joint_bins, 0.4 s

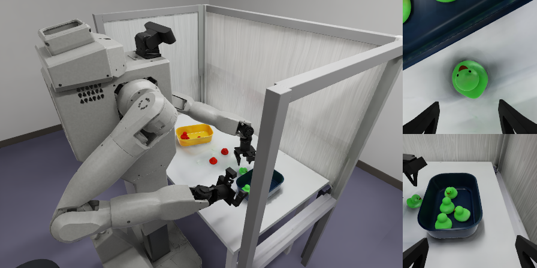R joints 55 1 -23 137 -12 -13 16, 282 -351 186, 94 -2 -34, -1 -100 2, 89. L joints 53 11 -80 -76 -23 37 76, 521 -157 67, -5 -10 -99, -90 43 0, 60. Camera -279 -844 966, 49 67 -56, 81 -59 0

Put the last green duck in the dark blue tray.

128 128 128 128 128 128 128 252 127 129 128 127 128 128 127 172
